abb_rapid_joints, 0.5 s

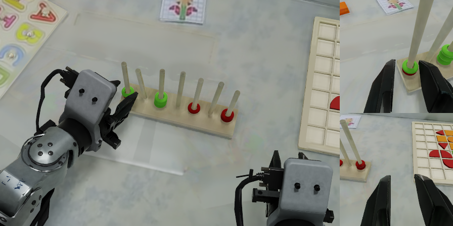R joints -15 -29 13 -33 43 43 -27, 318 -129 88, 90 12 -42, 13 -99 0, 25. L joints -28 29 -15 3 -27 26 -3, 380 111 30, 84 -33 -42, -37 -93 -1, 27. Camera 117 -24 711, 34 9 -94, 24 -97 0
T_ROB_R: MoveAbsJ [-15.0,-28.8,12.7,-33.3,42.6,43.2,-27.4], vmax, fine, tool0;
T_ROB_R: g_MoveTo 24.8;
T_ROB_L: MoveAbsJ [-27.6,28.5,-15.2,3.4,-26.8,25.8,-2.9], vmax, fine, tool0;
T_ROB_L: g_MoveTo 26.5;

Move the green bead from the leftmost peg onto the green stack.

T_ROB_R: g_MoveTo 24.4;
T_ROB_L: MoveAbsJ [-27.7,28.2,-15.6,3.9,-26.4,25.2,-3.2], vmax, fine, tool0;
T_ROB_L: g_MoveTo 10.8;
